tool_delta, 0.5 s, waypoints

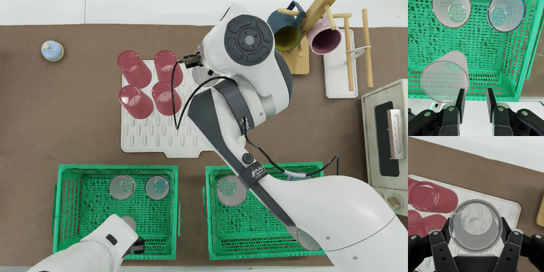R 21 673 279, -13 93 33, 96 4 28, 68. L -181 678 -181, 4 100 -5, 100 -4 6, 31. Camera 879, 2 99 11, 100 -2 0

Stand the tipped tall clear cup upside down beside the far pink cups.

R493495559495504500460 L496490525512506497499
